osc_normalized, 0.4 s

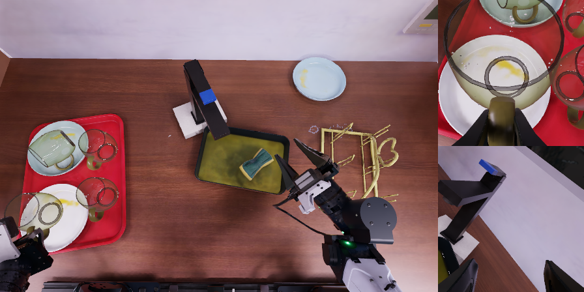R 320 -147 237, 79 62 4, 46 -63 63, 47. L 142 419 143, 64 31 -70, 42 -91 -1, 17. Camera 149 -1 707, 36 1 -93, 2 -100 0

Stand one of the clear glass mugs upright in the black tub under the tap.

[0.081, 0.072, 0.030, -0.149, -0.110, 0.143, 0.04, 0.154, -0.146, 0.179, 0.044, -0.019, -0.177, 1.00]
